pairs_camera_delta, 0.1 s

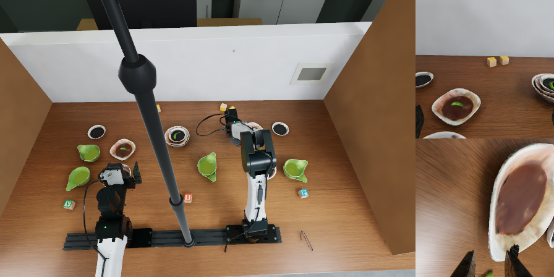R 187 -10 1147, 43 10 90, 60 -78 -20, 18. L -334 106 889, -7 -78 62, 100 -6 3, 101. Camera 995, 2 -56 -83

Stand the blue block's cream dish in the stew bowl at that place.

R: position x=+7 y=+1 z=+16 rotation rx=+0.2 ry=-0.2 rz=+0.0 grip=-1 | L: position x=+0 y=+0 z=+0 rotation rx=+0.1 ry=+0.0 rz=+0.0
